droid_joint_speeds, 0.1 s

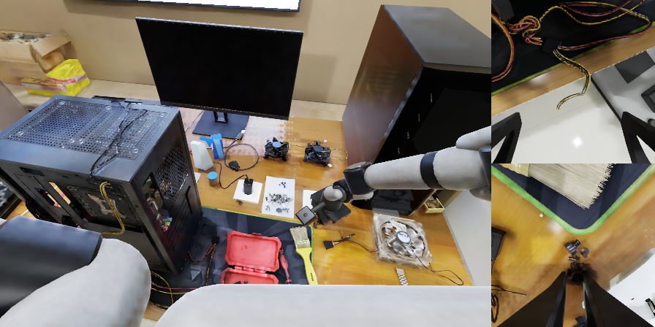R joints -56 26 -95 -61 -8 4 -41, 466 -183 13, -1 -1 -100, 87 49 -1, 15. L joints 25 127 -49 -120 49 -36 1, 183 398 91, 42 -29 -86, -57 -82 0, 89. Torso joints 709. Base. Camera 64 57 678, 70 0 -72, 1 -100 0

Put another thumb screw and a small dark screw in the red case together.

[-0.17, 0.14, -0.07, -0.29, 0.07, 0.05, -0.03, 0.88, 0.00, 0.00, 0.00, 0.00, 0.00, 0.00, 0.00, 0.00, 0.000, 0.000, 0.000, 0.00]
